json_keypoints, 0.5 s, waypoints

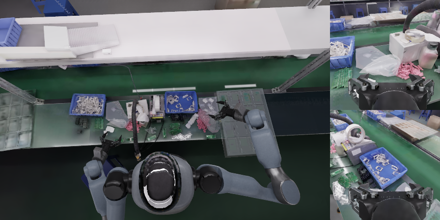R 410 -344 228, 45 54 -71, 79 -61 4, 103. L 297 335 105, 79 -20 -58, -26 -97 -1, 103. Camera 66 -18 1287, 31 -1 -95, -5 -100 0
{"right": {"points": [356.2, -408.9, 313.6, 361.5, -306.6, 225.7, 459.3, -381.4, 231.0]}, "left": {"points": [202.3, 359.1, 175.1, 280.5, 275.1, 104.3, 312.8, 394.0, 106.1]}}

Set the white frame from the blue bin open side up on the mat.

{"right": {"points": [454.9, -293.4, 284.9, 411.2, -229.2, 174.6, 532.3, -250.2, 183.2]}}
